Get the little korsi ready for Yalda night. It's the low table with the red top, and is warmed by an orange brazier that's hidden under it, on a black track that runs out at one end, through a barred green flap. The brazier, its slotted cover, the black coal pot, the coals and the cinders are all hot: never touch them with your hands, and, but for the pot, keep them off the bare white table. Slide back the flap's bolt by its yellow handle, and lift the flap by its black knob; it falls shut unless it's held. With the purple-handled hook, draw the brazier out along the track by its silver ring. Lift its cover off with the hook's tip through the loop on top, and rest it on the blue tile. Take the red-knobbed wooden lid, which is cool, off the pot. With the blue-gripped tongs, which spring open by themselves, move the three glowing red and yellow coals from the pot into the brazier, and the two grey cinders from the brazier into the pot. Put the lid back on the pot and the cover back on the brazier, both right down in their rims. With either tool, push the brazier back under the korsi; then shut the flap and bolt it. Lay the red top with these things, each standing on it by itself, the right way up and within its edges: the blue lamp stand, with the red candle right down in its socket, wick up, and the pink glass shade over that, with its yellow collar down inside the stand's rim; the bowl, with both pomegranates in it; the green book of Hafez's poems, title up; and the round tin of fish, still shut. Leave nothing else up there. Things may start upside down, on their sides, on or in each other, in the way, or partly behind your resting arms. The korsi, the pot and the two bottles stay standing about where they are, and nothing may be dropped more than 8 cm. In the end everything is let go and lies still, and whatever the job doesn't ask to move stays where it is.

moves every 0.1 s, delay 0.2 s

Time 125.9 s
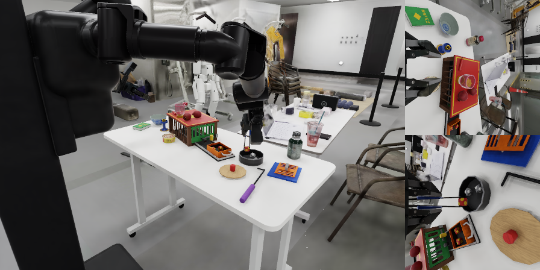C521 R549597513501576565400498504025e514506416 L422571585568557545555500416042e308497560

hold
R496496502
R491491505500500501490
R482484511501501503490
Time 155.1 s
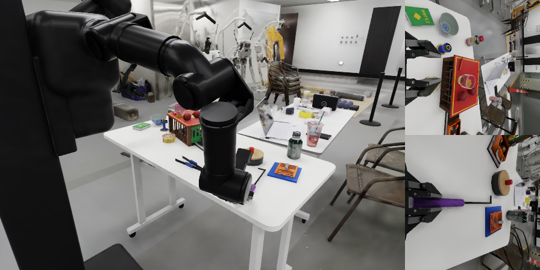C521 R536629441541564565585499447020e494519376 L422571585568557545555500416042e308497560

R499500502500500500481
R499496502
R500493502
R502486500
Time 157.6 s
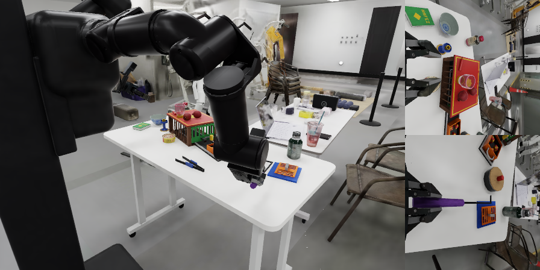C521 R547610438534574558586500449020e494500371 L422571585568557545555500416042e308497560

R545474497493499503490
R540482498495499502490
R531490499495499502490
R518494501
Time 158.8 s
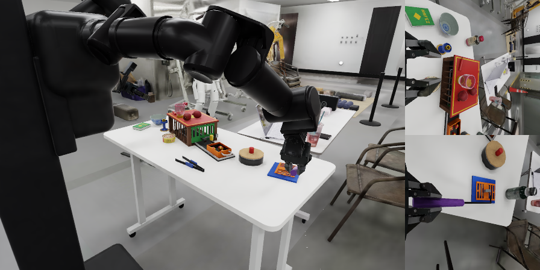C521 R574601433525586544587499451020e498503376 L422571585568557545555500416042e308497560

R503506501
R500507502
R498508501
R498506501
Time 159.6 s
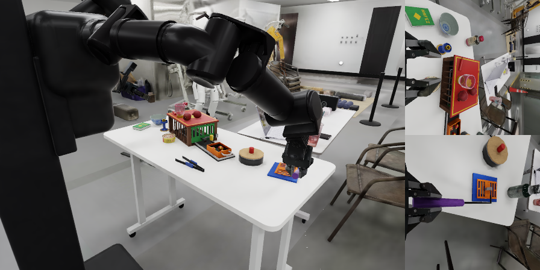C521 R575604433525586544587499451020e499505378 L422571585568557545555500416042e308497560

R498502501
R498502501
R499502500
R499501500
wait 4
R499501500
R498502501
R494503503
R491504504499501500490
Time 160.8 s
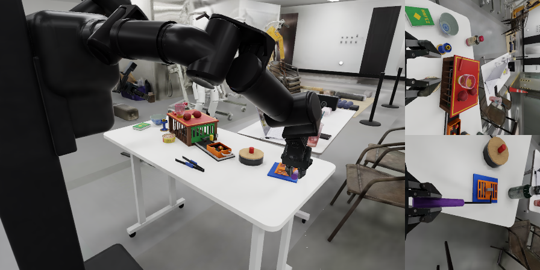C521 R574605434525586544587500451020e499505378 L422571585568557545555500416042e308497560

R488504505
R487502506
R487501506
R487500505
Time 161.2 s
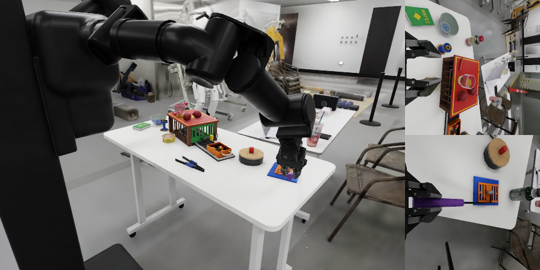C521 R570606436525587543587499450020e499504377 L422571585568557545555500416042e308497560

R489497504
R492495502
R497492500
R500490500
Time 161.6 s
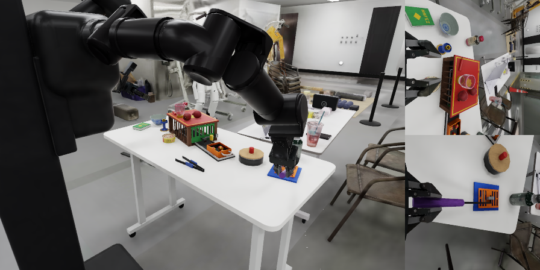C521 R566605438525587543587500451020e498503376 L422571585568557545555500416042e308497560

R503488501
R503487501
R502484500
R502481501
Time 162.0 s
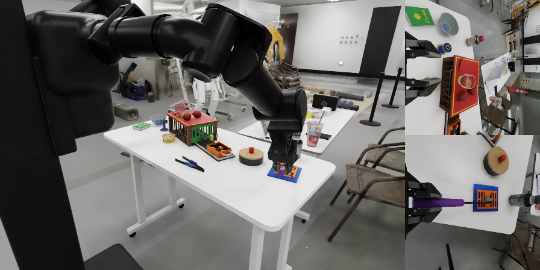C521 R565602438525587542587500451020e497501375 L422571585568557545555500416042e308497560

R503479501
R502478502
R502482502
R502487502
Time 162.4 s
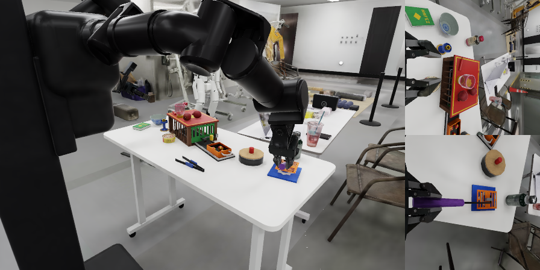C521 R565596438525587542587499450020e496498373 L422571585568557545555500416042e308497560

R502493501
R502496501
R501497501
R501498501
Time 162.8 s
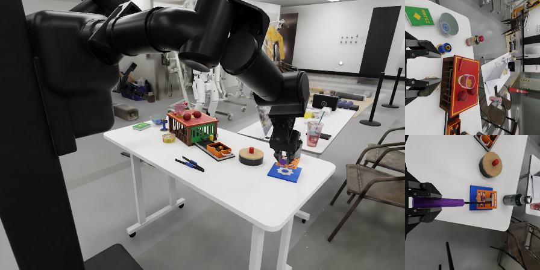C521 R565593438525587543587499450020e496496373 L422571585568557545555500416042e308497560

R502498501
R501498501
hold
hold
hold
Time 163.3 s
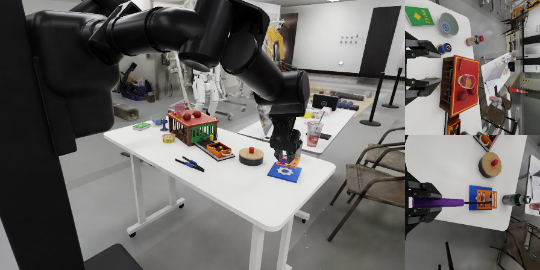C521 R566592438525587543587499451020e496496373 L422571585568557545555500416042e309498560

hold
R499498502500498500490 L504502497500501500500
R498497505500497500490 L509505494499503501500
R497494510500495500490 L518511487499506502500
R495492515500492500490 L525513482499507502500
R496495512501495500490 L518508488500505501500
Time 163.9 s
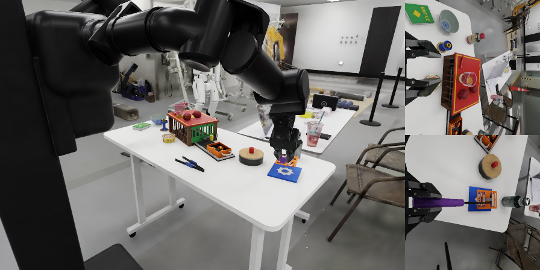C521 R565591440523587543589499455020e496496373 L427574581569559541550500414042e311501562

R495495513501495500490 L518507488500505501500
R494494514500492500490 L523511485500507502500
R492491519501490500490 L528513480499509502500
R492491521501490500490 L528513481499508501500
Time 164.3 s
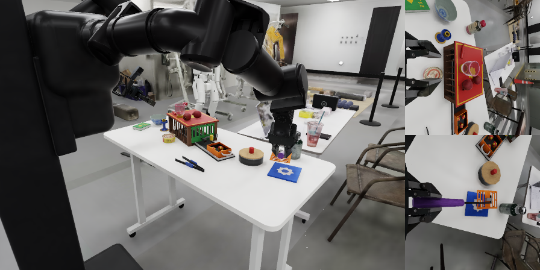C521 R563588445518587546593499464020e497497374 L435579575571562534542501409042e317508566

R491492522500489500490 L529514481499508501500
R491491524500488500490 L528515480499509502500
R491492525501488500490 L528515480499509503500
R491493526501488500490 L528514479499509502500
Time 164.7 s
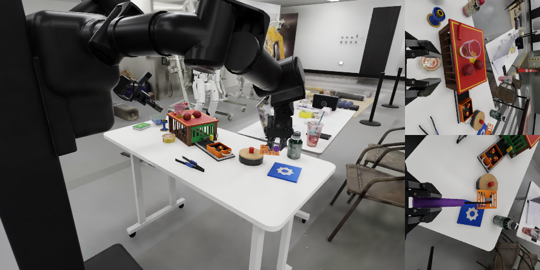C521 R560585452512587547597499478020e498498375 L444584568573564525532501405042e326516569

R490494525501488501490 L528514479499508502500
R488495530501485501490 L527515480499508502500
R487496533500482500490 L528515480499509502500e528523500
R491498524501489500490 L517509488500505502500e516516499
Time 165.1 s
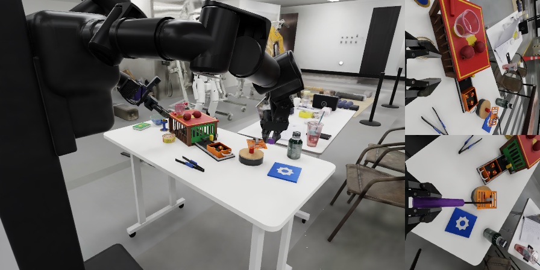C521 R557583462502587549600500496020e500501379 L455590559573566516521500402042e335523571

R492500524501489500490 L511505493499502501500
R490502527500485500490 L509505494499503501500
R484504537501482501490 L507504495
R485507535501482500490 L503501498
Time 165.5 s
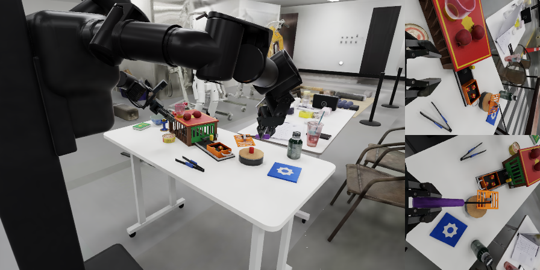C521 R552582474491587548598499520020e504507386 L461594555572568510514500401042e342528571

R487510532500483500490
R488511526500486501490
R493508517500492501490e502515515
R495509512500495500490e501513511
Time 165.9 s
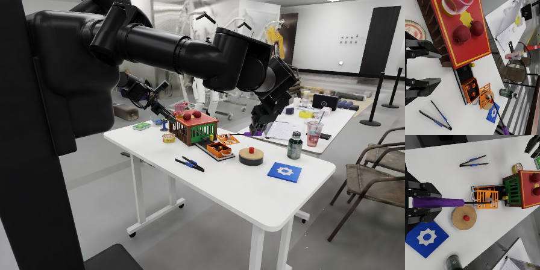C521 R548585485481587545592499540020e507513395 L462594555572568510514500401042e343529571

R494511511500495500490
R493511510500494501490
R495510507500496501490
R497509505
